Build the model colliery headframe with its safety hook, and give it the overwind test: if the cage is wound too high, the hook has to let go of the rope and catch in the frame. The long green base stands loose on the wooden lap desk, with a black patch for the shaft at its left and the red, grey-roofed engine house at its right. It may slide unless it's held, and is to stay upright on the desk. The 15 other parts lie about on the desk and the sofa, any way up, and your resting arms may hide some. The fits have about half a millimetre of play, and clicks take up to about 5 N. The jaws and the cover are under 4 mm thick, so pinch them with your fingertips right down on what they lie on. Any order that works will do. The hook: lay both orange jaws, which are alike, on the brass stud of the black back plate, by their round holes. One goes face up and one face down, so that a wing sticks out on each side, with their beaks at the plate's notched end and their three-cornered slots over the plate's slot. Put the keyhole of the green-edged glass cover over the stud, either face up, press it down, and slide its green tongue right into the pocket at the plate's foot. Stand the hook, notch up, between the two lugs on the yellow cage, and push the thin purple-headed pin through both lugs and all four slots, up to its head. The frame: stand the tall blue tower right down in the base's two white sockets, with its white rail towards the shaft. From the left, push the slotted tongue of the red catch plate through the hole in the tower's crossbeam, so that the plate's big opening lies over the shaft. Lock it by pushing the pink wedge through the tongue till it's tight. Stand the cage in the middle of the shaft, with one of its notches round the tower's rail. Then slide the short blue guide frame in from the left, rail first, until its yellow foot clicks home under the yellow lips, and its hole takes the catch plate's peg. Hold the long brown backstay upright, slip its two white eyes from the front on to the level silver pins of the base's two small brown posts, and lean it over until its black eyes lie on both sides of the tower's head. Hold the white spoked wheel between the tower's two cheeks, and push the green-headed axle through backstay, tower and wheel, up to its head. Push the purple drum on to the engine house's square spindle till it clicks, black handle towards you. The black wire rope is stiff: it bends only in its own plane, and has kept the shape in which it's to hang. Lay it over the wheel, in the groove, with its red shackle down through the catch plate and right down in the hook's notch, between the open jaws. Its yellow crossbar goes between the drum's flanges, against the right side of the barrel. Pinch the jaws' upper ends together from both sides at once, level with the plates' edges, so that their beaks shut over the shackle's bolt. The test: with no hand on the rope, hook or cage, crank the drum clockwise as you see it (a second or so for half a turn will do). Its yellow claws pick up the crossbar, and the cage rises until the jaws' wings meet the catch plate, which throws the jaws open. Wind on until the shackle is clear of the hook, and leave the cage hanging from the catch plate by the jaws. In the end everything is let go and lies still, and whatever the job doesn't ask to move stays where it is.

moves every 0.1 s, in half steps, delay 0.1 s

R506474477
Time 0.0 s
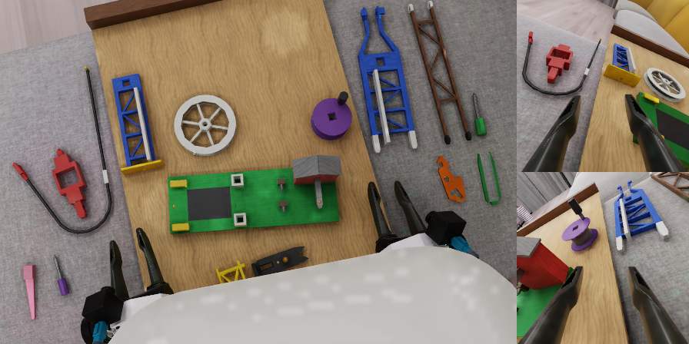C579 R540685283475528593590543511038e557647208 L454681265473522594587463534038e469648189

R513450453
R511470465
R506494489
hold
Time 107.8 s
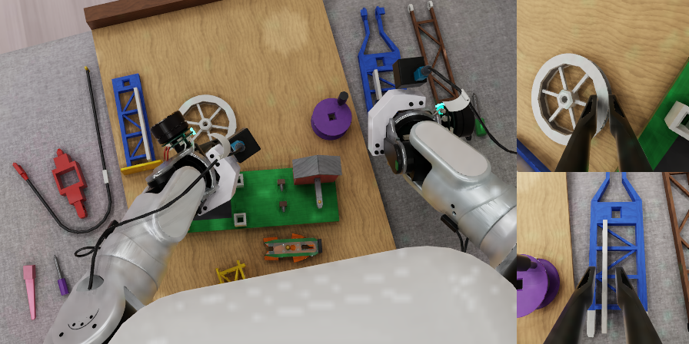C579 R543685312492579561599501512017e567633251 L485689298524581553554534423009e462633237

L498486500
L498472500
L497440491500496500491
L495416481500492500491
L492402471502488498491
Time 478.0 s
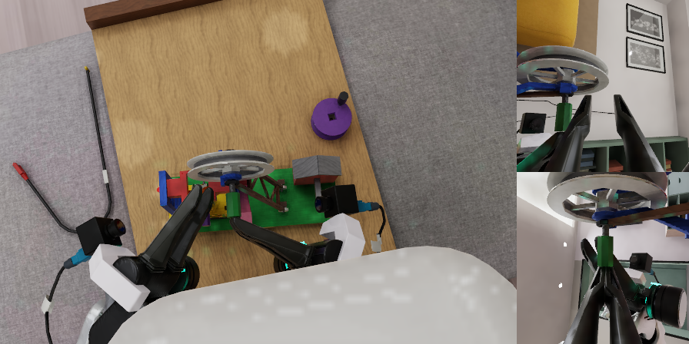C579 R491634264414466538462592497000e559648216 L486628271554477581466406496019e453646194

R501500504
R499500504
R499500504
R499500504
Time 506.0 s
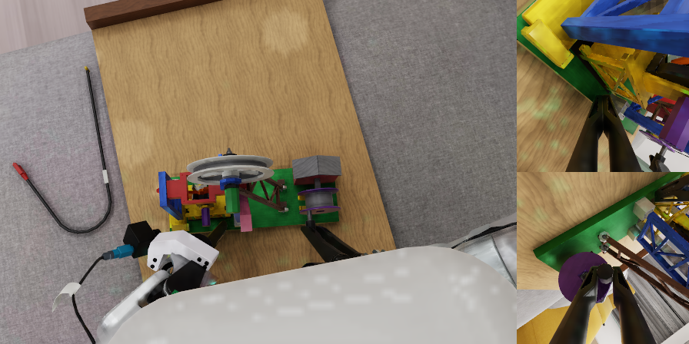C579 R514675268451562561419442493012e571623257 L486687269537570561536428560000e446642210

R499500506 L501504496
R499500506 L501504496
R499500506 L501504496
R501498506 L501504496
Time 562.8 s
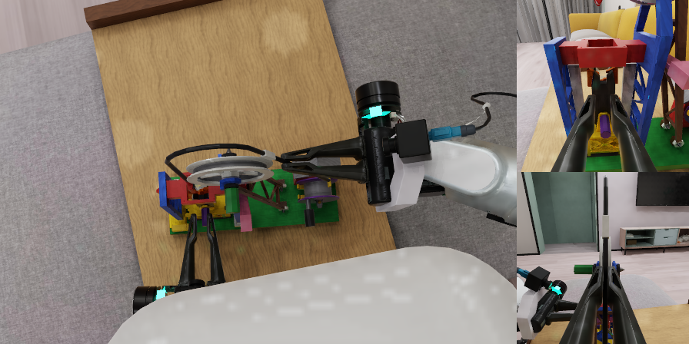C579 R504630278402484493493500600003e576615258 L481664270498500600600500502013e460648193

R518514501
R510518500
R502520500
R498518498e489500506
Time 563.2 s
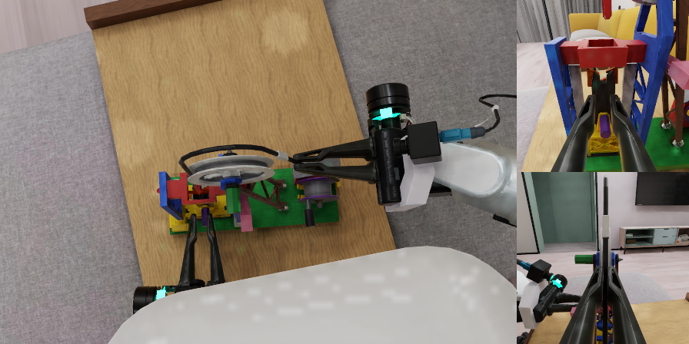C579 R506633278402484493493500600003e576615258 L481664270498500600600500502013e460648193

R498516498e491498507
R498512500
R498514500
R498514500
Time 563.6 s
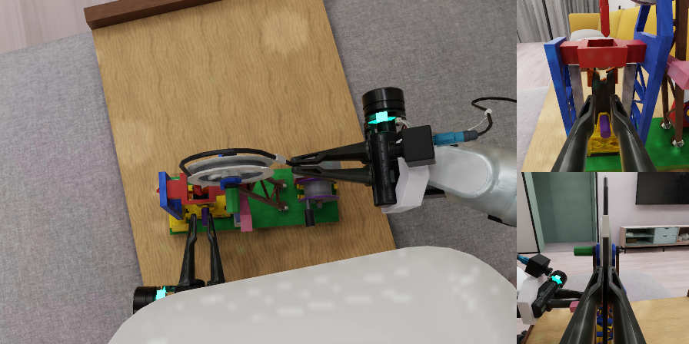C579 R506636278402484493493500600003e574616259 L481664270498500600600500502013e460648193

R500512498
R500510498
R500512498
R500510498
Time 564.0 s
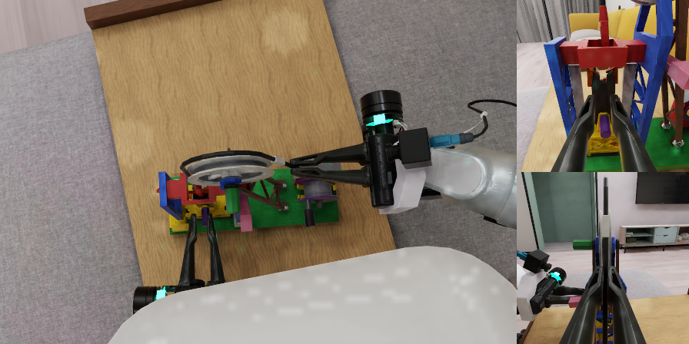C579 R506638278402484493493500600003e573617259 L481664270498500600600500502013e460648193

R500510498
R500508500
R500506498
R500506498
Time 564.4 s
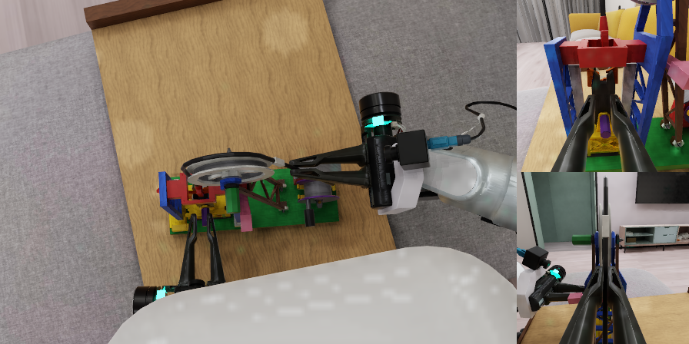C579 R506639278402484493493500600003e572618259 L481664270498500600600500502013e460648193

R500506498e493494507
R500508498e493494507
R500504500
R500504500
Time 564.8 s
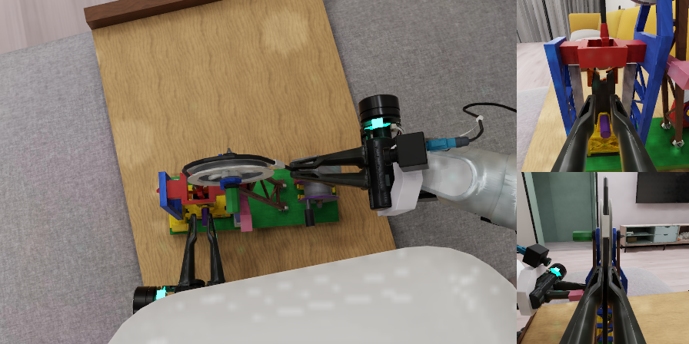C579 R506641278402484493493500600003e571618259 L481664270498500600600500502013e460648193

R500506500
R500508498
R500508498
R500506498
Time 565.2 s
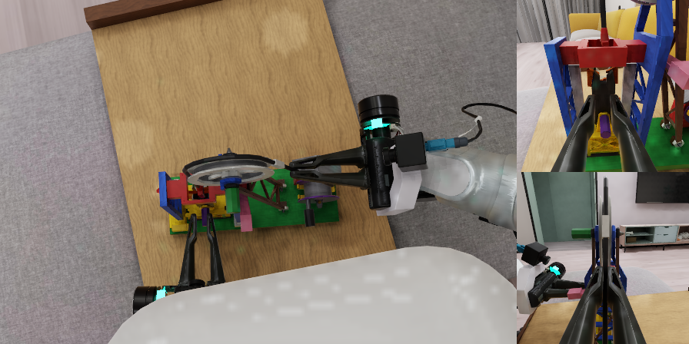C579 R506642278402484493493500600003e571618259 L481664270498500600600500502013e460648193

R500506498
R500506498
R500504498
hold
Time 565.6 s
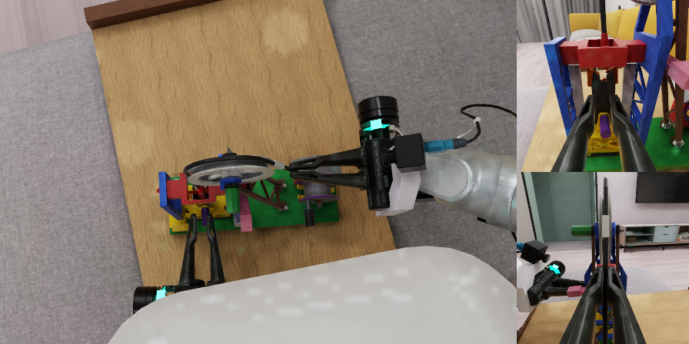C579 R506642278402484493493500600003e570619259 L481664270498500600600500502013e460648193

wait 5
R498500500
R496502501500500498497
R498504502
R500504502
hold
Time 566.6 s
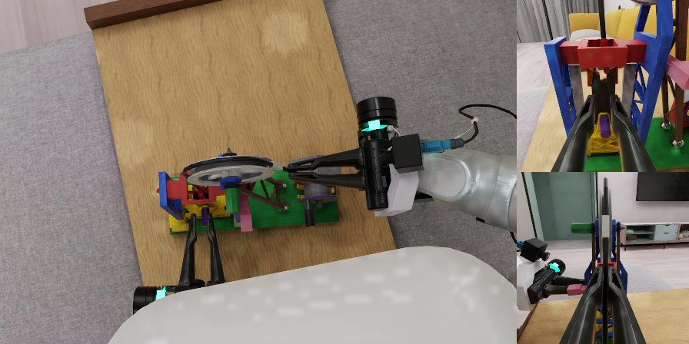C579 R506643278401485493493500600003e570619259 L481664270498500600600500502013e460648193

R498502500
R500504500
R500504498
R500504498
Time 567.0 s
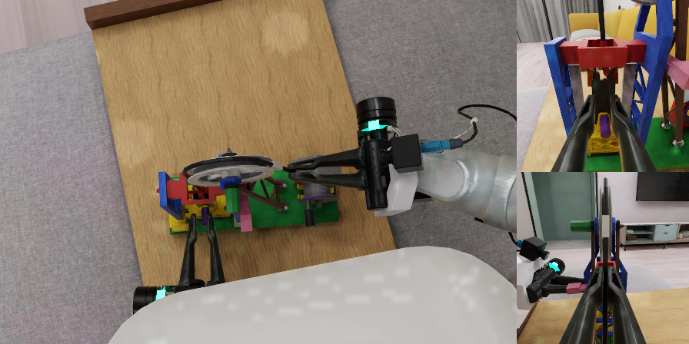C579 R506644278401485493493500600003e570619259 L481664270498500600600500502013e460648193

R500504500
R500504500
R500504500
R502504500
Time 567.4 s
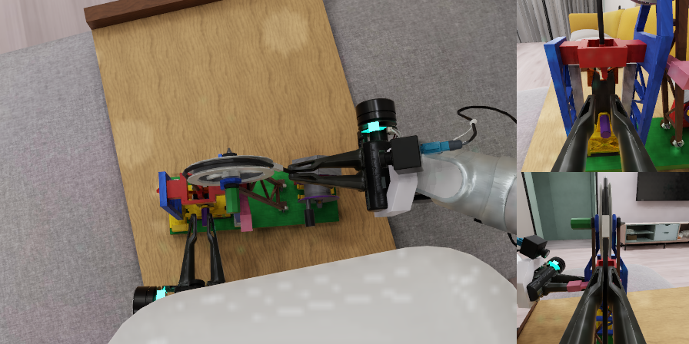C579 R506645278401485493493500600003e570620259 L481664270498500600600500502013e460648193

R502504500
R500504500
R500504500
hold
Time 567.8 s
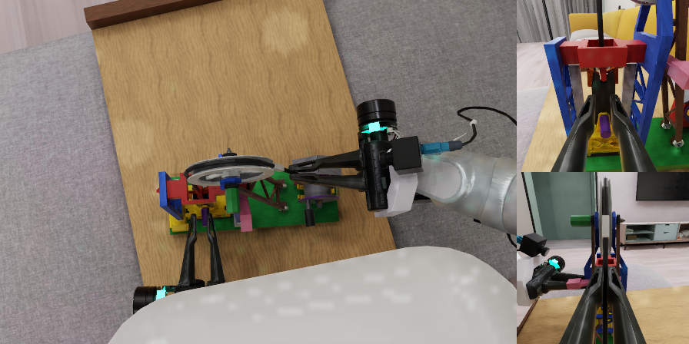C579 R506645278401485493493500600003e569620259 L481664270498500600600500502013e460648193

R500504500e493494505
R502506500e491496507
hold
hold
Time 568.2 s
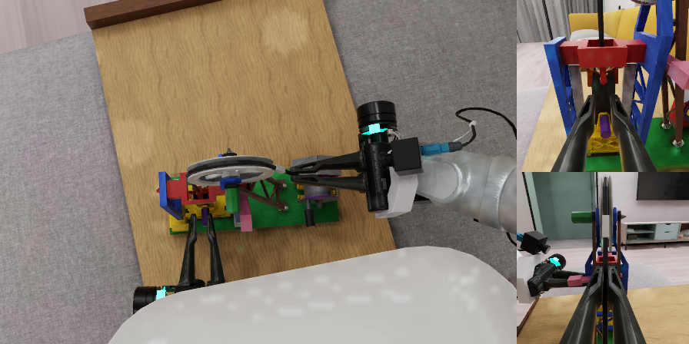C579 R507646278401485492492501600003e568620260 L481664270498500600600500502013e460648193

hold
hold
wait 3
R500500500500500500514 L500500500500500500525
R500500500500500500509 L500500500500500500525
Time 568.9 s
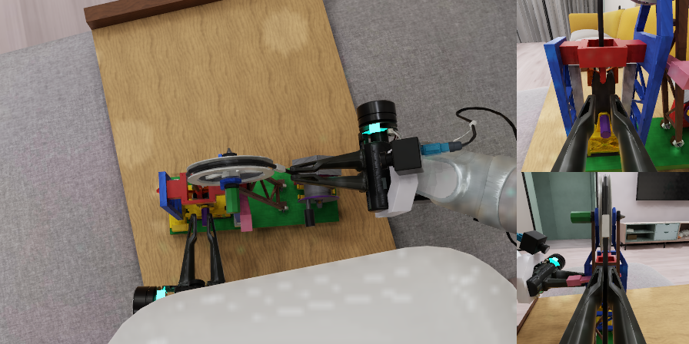C579 R507646278401485493493500600005e568620260 L481664270498500600600500502017e460648193

R500500500500500500506 L500500500500500500515
hold
hold
hold
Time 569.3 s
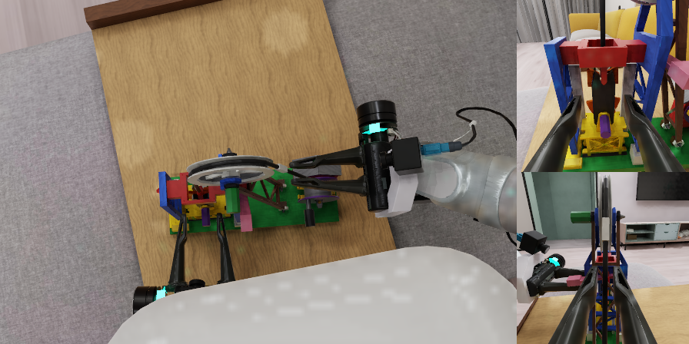C579 R507646278401485493493500600013e568620260 L481664270498500600600500502037e460648193

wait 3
R512502500
R522504501
R518504501
R518506499496502497513
R525508498492506497513 Le518500491
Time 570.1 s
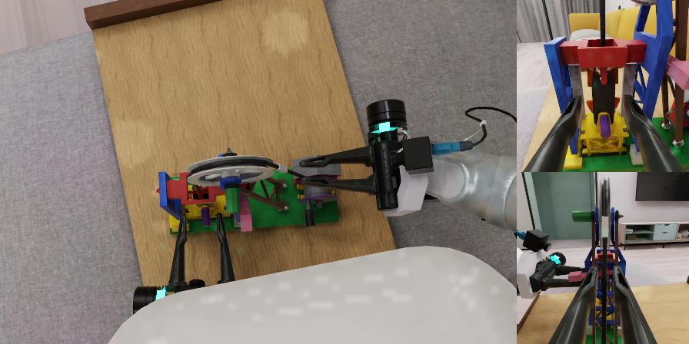C579 R510647279401485493493500600015e570620259 L481664270498500600600500502037e461648193

R527510496492506497508 Le520500489
R516514490485514494500
R508516487475520490500
R506516485471522490500
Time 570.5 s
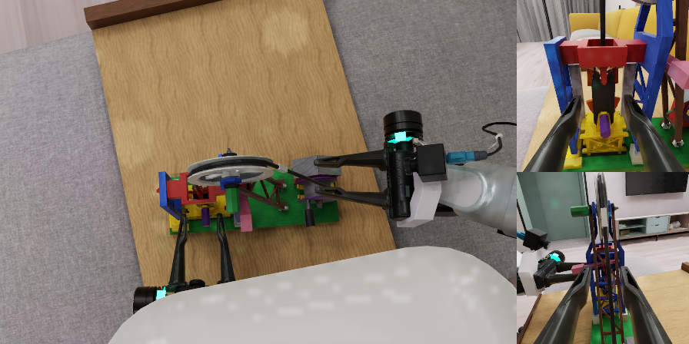C579 R513649278401488503502509600025e574619257 L481664270498500600600500502037e462648192

R506516485471524490500
R505516482471524490500
R505518482471524490500
R504518484471522490500 Le515500492
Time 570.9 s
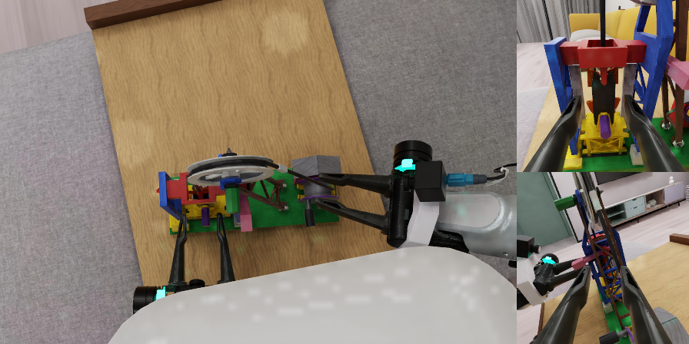C579 R514652275402498522521529594025e579618255 L481664270498500600600500502037e463648191

R506520487471522490500 Le515500492
R506520489471524490500
R504520486471524490500
R504520488471522490500
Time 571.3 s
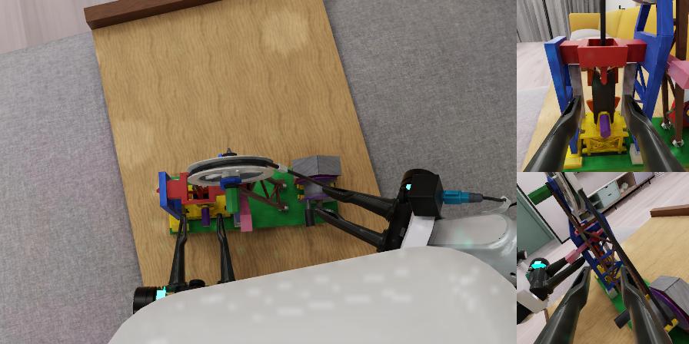C579 R515656272408512538539545580025e582618252 L481664269498500600600500502037e464648191

R503522490471522490500
R503522490471524492500
R501520490473522492500
R499512492484512496500
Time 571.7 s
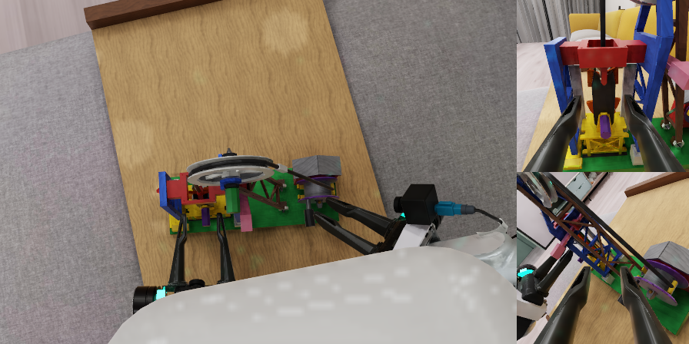C579 R516661271418528549556556561025e582619251 L481664270498500600600500502037e464648191

R499510494484512496500
R501514494481516493500
R501512492482514495500
R501510494484512496500
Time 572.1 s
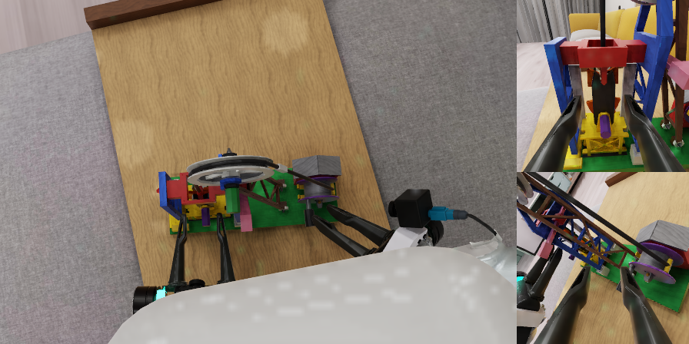C579 R516664270425538553564560547025e582621251 L481664270498500600600500502037e465648191

R501510494484512496500
R499510494484512496500
R499510494486510496500
R499508496488510496500
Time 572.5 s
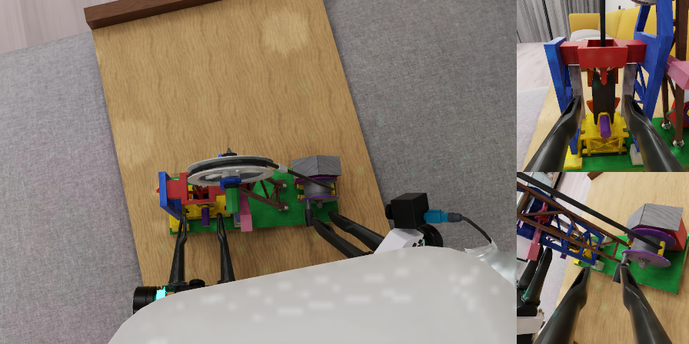C579 R517666269431547555570562535025e581622250 L481664270498500600600500502037e465648191

R501506496490510497500
R501506496490508499500
R501506496490506499500
R499504496492506497500
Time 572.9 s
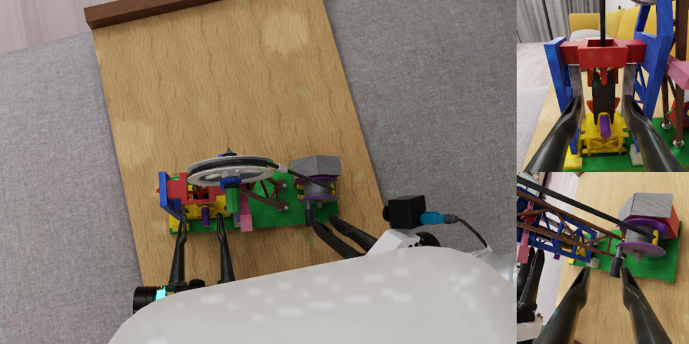C579 R517668268436553556574562525025e581623250 L481664270498500600600500502037e465648191

R499504496492506499500
R498504498494504499500
R500504498496504499500
R500504498494506499500
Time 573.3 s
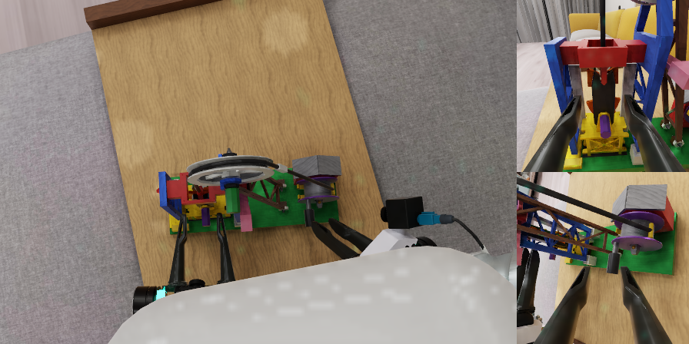C579 R517669267439557556576562519025e580624250 L481664270498500600600500502037e465648191

R500504498494506499500
R498502498494506499500e493498509
R499504496492506497500e493498509
R498502498494504499500
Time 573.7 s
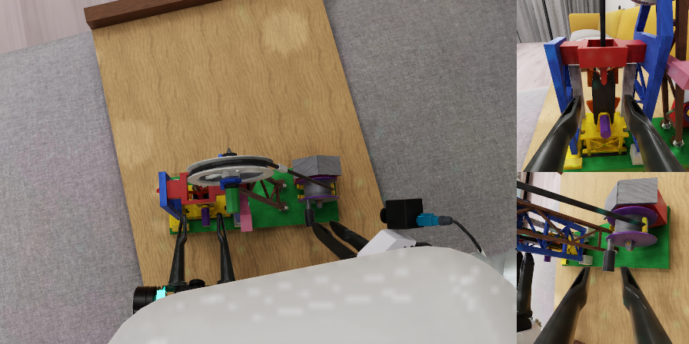C579 R517670267443561556578561513025e579624250 L481664270498500600600500502037e465648191

R500502498494504499500
R500504498494504499500
R498504498494506499500
hold
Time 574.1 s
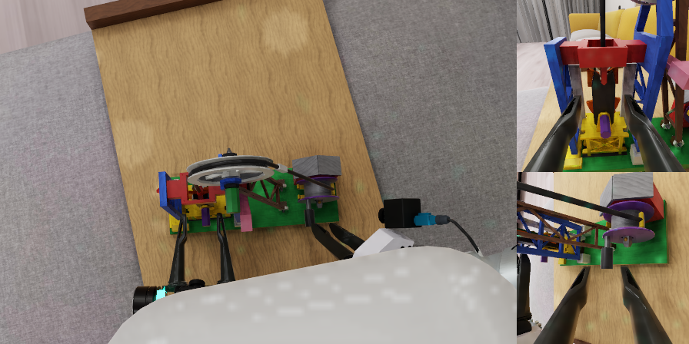C579 R517671267446564555579561508025e579625251 L481664270498500600600500502037e465648191

hold
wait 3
L500500502
L499498506
L499498506498498500500
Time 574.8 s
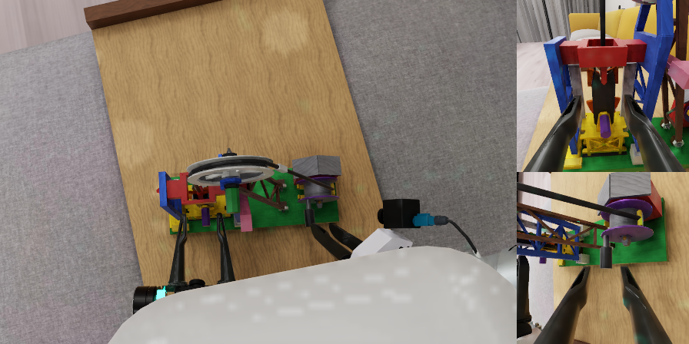C579 R517671266447564555579561506025e578625251 L481664270498500600600500502037e465648191

L501498506
L501498506
L501498506500498500500
L499500506
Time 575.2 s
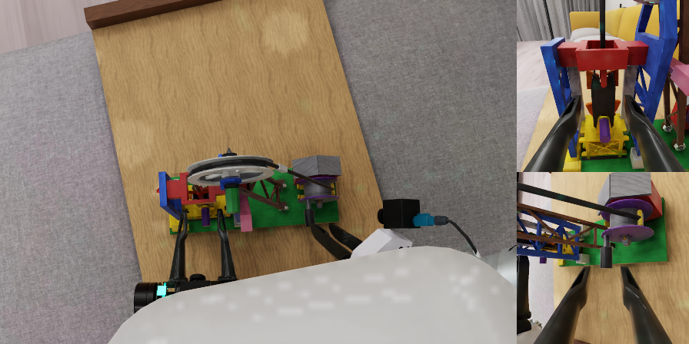C579 R517671266446564555579561506025e578625251 L481664271497501600600500503037e465648191

L499500506498498502500
L499498506
L501496504500498500500
L501498504
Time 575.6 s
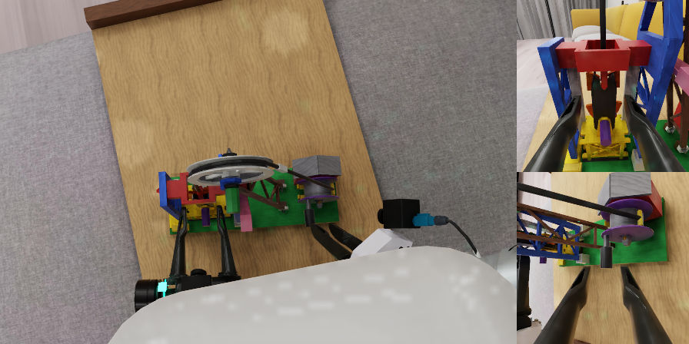C579 R517671266446564555579561506025e578625251 L481664272495503600600500505037e465648192

L501500506
L501500506500498500500
L499498506
L499498506498498500500
